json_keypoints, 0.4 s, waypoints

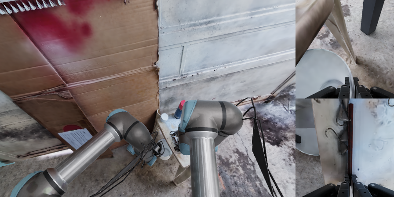R 451 -170 467, -23 -7 -97, 47 -88 -4, 7. L 432 0 365, -29 -48 -83, -79 61 -8, 10. Camera 121 -12 1663, 56 11 -82, 11 -99 -6
{"right": {"points": [479.1, -160.5, 582.9, 444.8, -157.6, 467.1, 457.5, -181.4, 465.9]}, "left": {"points": [466.3, 58.4, 464.1, 419.7, 9.4, 363.9, 443.3, -8.7, 366.2]}}

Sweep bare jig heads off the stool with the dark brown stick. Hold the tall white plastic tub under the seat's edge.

{"right": {"points": [474.0, -135.7, 583.1, 434.2, -134.4, 469.4, 443.6, -152.1, 467.7]}, "left": {"points": [469.4, 59.8, 464.6, 426.6, 7.5, 364.9, 442.6, -4.6, 366.4]}}
